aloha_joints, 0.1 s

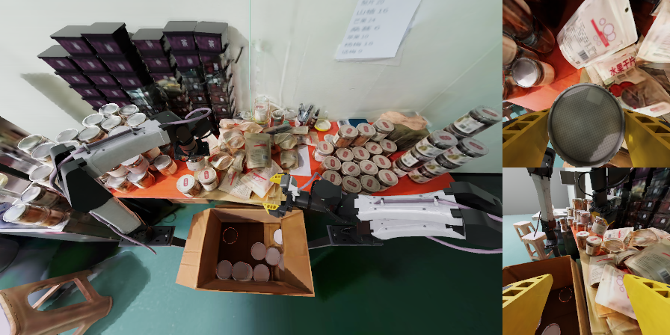R joints 71 73 27 35 -1 -1, 122 -68 451, 30 93 -20, 95 -30 0, 94. L joints -41 102 91 -72 -21 -51, 311 250 429, 33 19 -92, 23 -97 -12, 80. Camera -88 0 974, 51 0 -86, 0 -100 0
[-0.715, 1.782, 1.597, -1.252, -0.368, -0.897, 0.85, 1.245, 1.272, 0.463, 0.603, -0.012, -0.010, 1.00]

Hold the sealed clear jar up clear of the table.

[-0.790, 1.774, 1.652, -1.206, -0.184, -0.542, 0.42, 1.245, 1.272, 0.463, 0.603, -0.012, -0.010, 1.00]
